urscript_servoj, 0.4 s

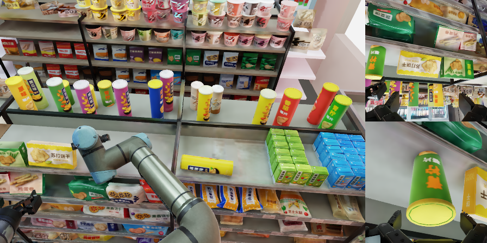R joints 127 -36 40 -134 -100 12, 726 364 112, 59 25 -77, -38 92 0, 87. L joints 89 -120 145 -177 -75 -7, 419 497 204, 85 26 -46, -29 96 1, 88. Camera 2 6 939, 72 -3 -69, -1 -100 3
servoj([2.2246, -0.6200, 0.6903, -2.3325, -1.7472, 0.2133]) # right
rq_move(1) # right
servoj([1.5607, -2.0946, 2.5316, -3.0933, -1.3072, -0.1309]) # left
rq_move(0) # left

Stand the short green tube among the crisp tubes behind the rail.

servoj([2.2290, -0.6331, 0.8075, -2.4943, -1.7623, 0.2040]) # right
rq_move(0) # right
